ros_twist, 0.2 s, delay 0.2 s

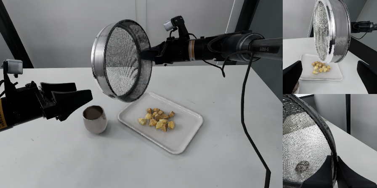R 493 -35 228, 36 90 -26, 89 -41 -20, 6. L 306 120 236, 60 -79 -14, -71 -61 36, 99. Camera -1 -31 488, 76 2 -65, 1 -100 -2

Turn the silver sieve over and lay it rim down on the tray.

right_twist: {linear: {x: 0.005, y: 0.029, z: -0.003}, angular: {x: 0.01, y: 0.00, z: 0.05}}
right_gripper: {position: 0.000}
left_twist: {linear: {x: -0.006, y: -0.005, z: 0.021}, angular: {x: 0.00, y: -0.02, z: -0.09}}
left_gripper: {position: 0.100}
